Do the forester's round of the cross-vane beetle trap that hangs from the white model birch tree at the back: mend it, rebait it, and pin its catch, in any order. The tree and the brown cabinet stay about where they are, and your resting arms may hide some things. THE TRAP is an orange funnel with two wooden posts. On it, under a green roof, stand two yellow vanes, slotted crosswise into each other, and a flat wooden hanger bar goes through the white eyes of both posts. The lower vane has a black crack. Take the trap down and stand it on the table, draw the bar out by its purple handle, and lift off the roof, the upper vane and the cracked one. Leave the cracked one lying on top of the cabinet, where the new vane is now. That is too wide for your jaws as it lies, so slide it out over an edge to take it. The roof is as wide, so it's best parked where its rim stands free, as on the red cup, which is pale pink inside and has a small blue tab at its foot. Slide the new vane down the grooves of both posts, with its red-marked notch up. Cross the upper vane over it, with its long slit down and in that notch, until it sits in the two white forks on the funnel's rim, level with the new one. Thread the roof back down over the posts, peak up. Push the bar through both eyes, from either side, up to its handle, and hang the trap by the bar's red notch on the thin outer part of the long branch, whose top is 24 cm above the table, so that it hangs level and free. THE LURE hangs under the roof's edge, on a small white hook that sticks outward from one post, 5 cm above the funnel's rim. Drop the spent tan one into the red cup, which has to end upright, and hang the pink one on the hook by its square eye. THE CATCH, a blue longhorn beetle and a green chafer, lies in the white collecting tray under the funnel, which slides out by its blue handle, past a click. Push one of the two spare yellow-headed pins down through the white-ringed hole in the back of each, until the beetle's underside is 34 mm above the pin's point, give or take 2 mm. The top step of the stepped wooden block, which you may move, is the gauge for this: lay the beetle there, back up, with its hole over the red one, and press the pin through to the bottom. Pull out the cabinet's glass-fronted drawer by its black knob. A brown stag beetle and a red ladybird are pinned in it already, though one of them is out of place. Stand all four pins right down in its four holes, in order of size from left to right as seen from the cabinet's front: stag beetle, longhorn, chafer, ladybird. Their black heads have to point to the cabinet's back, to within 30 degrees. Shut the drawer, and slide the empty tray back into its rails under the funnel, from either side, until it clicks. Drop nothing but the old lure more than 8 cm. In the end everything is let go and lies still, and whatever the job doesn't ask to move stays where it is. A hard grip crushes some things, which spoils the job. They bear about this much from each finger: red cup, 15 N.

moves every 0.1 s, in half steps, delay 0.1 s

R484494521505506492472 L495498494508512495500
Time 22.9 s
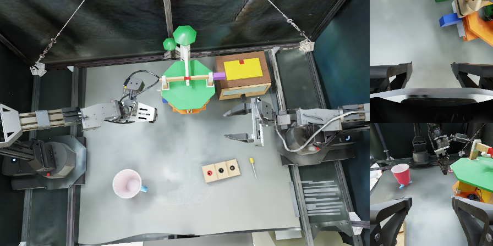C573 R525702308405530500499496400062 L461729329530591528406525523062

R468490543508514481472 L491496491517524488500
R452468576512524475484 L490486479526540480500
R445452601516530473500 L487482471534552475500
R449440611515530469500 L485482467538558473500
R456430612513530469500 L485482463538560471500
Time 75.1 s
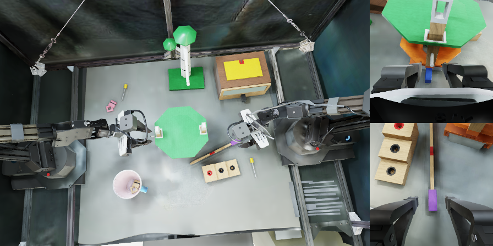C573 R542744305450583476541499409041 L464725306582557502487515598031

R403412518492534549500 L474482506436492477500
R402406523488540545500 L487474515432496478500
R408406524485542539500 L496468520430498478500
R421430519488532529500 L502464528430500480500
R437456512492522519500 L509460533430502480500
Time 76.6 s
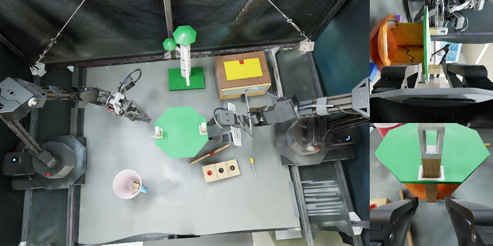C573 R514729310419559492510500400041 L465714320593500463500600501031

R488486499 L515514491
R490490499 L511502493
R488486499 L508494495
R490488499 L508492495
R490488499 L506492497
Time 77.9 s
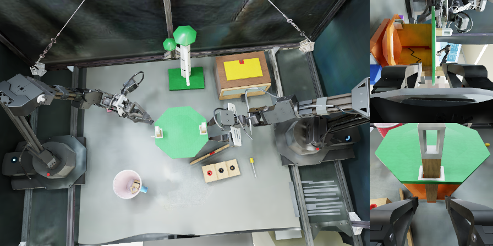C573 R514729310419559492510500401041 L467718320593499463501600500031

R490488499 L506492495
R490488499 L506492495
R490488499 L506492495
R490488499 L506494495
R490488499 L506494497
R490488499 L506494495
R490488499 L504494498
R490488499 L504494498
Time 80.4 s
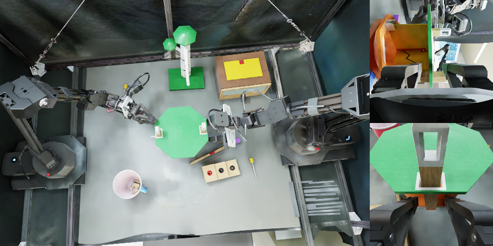C573 R509731310419558493509500400041 L472716317592498462503600501031

R480492498501498506500 L515498491
R476492496501498506500 L518498494
R478492496501500506500 L518496494
R482488498 L512496495
R486488497 L508496497
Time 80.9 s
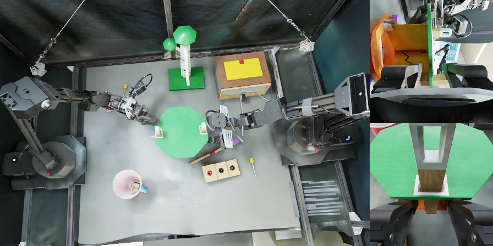C573 R507732309419558493509501400041 L475716316592498462503600501031

R488486499 L506496499
R488486497 L506496499
R488486499 L504496498
R490486497 L504496498
R490484497 L504496498
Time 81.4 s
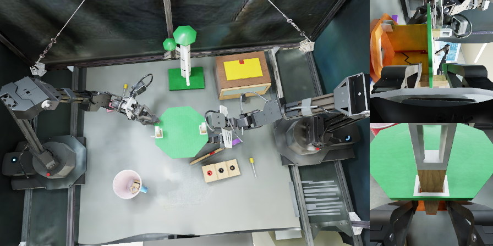C573 R507733309419558493509501400041 L475716316592498462503600502031

R490486499 L504498498
R490484499 L504496498
R490486499 L504496498
R490486499 L504496498
R488484499
R490486499 L502498498
R488486499
R490486499
R490486497
R490486499
R490486499
R490486499
R490486497
R490486499
R490486499
R490486499
R490486497
R490486499
R492488499
R492488499
R492488499500498504460 L502498500500500500469
R494492499498498504460 L500498502500498500469
R494492501498500504473 L500498502500498500482
R494492503498500504480 L500498500500500500495
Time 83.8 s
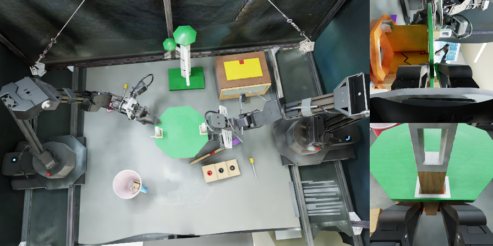C573 R506732309418557493510501400020 L476716316592498462503600502006

R496494502500500504480 L500500500500500500495
R498496502500500504480 L498500500500500500495
R498498502
R500498502
R500500502 L498482500
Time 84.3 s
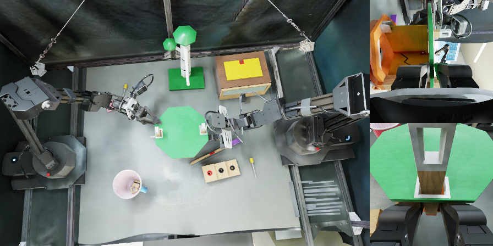C573 R506732309418556492510501401020 L476716316592497462503600502006

R500500504 L500466500
L500452500
L500448498
L500446498
R502502502 L500446500
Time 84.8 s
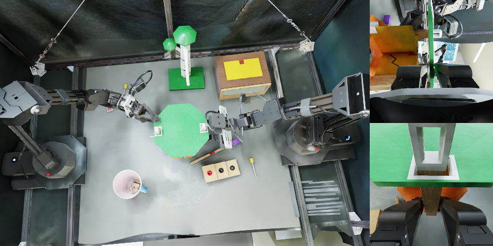C573 R506732309417556492510501401020 L476707316592497462503600501006

L500448500
L500448498
L496448500
L492450501
L468462503500508500495
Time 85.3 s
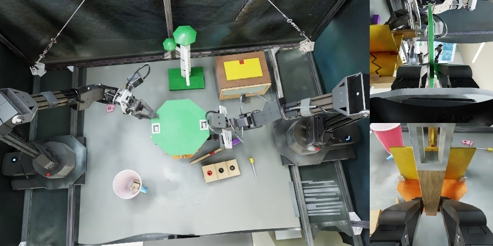C573 R506732309417555492510501401020 L475696315592497461503600501006

L446470503500512500495
L437478485500516500495
L436482461500520500495
L441488443498524502495
L446498436496524502495
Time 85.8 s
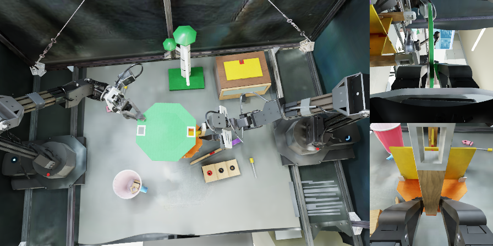C573 R506732309417555492510501401020 L464691310587497450505600502005

L450506434496524502495
L454512430496524502495
L470508452498516502495
L468520455500514502495
L459534449500516502495
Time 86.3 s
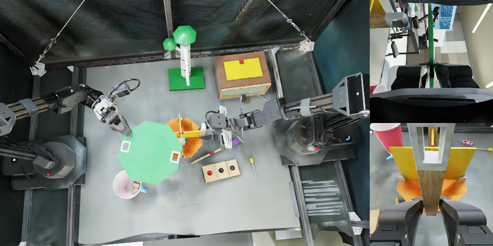C573 R506732309417555492510501401020 L455692297577497436505600502005

L453540442498520502495
L451550450496518504495
L450562460494514505495
L449568466495512506495
L464548481495506506495
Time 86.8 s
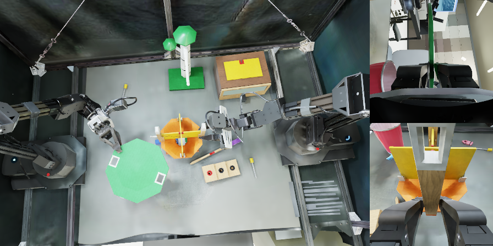C573 R506732309417555492510501401020 L445701287568498426505600503005

L464548481495506506495
L462554479495506506495
L460552477495506506495
L466546479495506506495
L470542481495504506495
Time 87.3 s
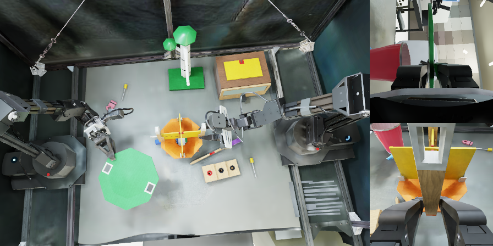C573 R506732309417555492510501401020 L438711282563499422505600502005

L477534484495502506495
L483530489494502505495
L487526491494500505495
L489524491494500505495
L491516493494500505495
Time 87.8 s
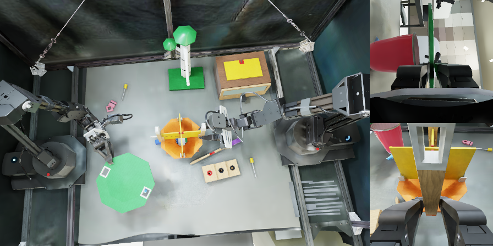C573 R506732309417555492510501401020 L435718280561499420504600502005

L492514495494498505495
L494516495494498505495
L494518495494498505495
L494520495495498506495
L494512495495500506495
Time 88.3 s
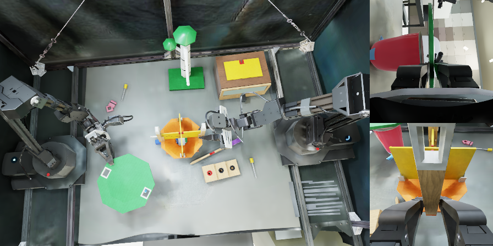C573 R506732309417555492510501401020 L435721280561499421504600502005

L494506495496500504495
L494504497
L494504497
L494502497494498505495
L494502497
L494502497
L496502496
L494502495
L496502496
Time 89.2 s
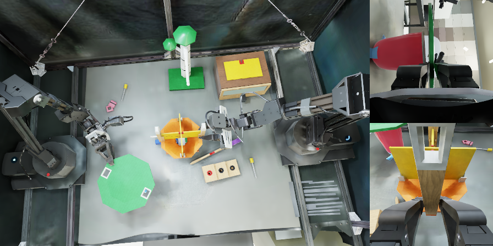C573 R506732309417555492510501401020 L434722280561499421503600501005

L496502496
L496502496
L496500496
L496500496
L496500496
L496500496
L496500496
L496500496
L496500496
L498502498
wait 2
L498506496
L496512496494498501495
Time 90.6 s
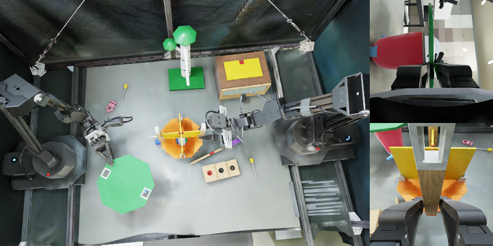C573 R506732309417555492510501401020 L434722280561498421502600500005

L496512496494498501495
L498512498
L498514498
L498516500
L498516498
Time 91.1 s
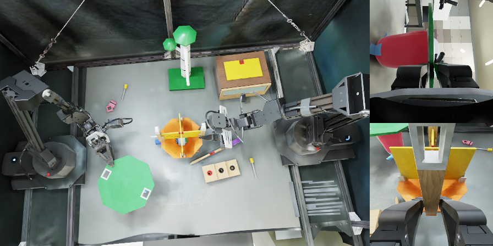C573 R506732309417555492510501400020 L433725279562496422502600497005

L500512500
L500500500
L500500500500500500495
hold
hold
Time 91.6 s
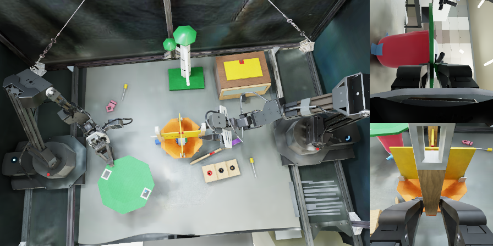C573 R506732309417555492510501400020 L433725279562495422503600496005

hold
hold
L500502500500500500521
L500502500502500500521
L500500500500500500516
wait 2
